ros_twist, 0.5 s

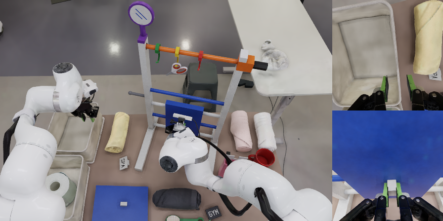R 606 -89 178, 80 -21 -57, -25 -97 0, 17. L 630 351 213, -1 -1 -100, -10 -100 1, 38. Camera 3 -10 1233, 55 0 -84, -1 -100 0

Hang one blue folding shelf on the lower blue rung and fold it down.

right_twist: {linear: {x: 0.021, y: -0.006, z: 0.000}, angular: {x: 0.00, y: -0.01, z: -0.01}}
right_gripper: {position: 0.000}
left_twist: {linear: {x: 0.000, y: 0.000, z: 0.000}, angular: {x: 0.00, y: 0.00, z: 0.00}}
left_gripper: {position: 0.037}
